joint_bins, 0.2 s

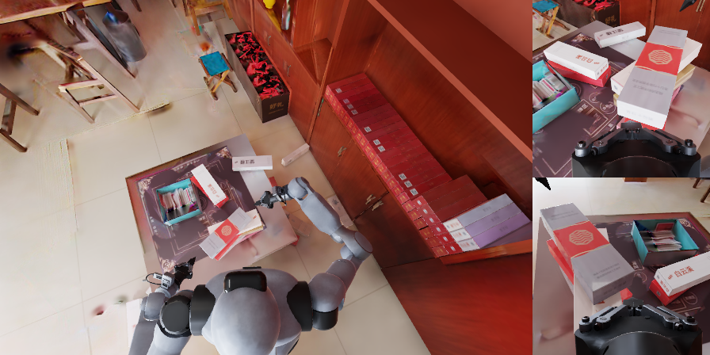R joints -21 54 -20 87 9 -15 -69, 462 2 304, -1 73 -68, 98 14 13, 0. L joints 139 -68 -64 -134 -21 14 27, 204 295 301, 66 -30 -69, -41 -91 0, 0. Camera 40 -42 1551, 42 -2 -91, -4 -100 0

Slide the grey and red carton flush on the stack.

137 136 122 115 125 141 117 0 127 130 129 130 129 128 128 0
